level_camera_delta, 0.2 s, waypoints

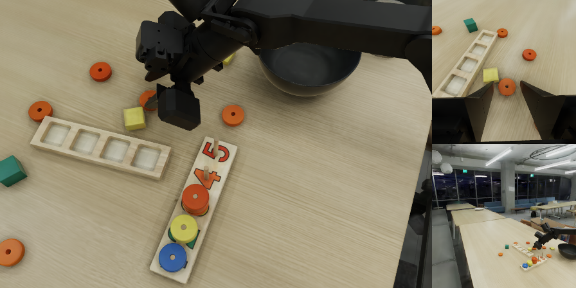R -107 512 353, -69 72 -4, -7 -1 100, 47. Camera 549, -1 89 45, 100 1 0

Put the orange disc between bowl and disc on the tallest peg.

R500505501500500500501
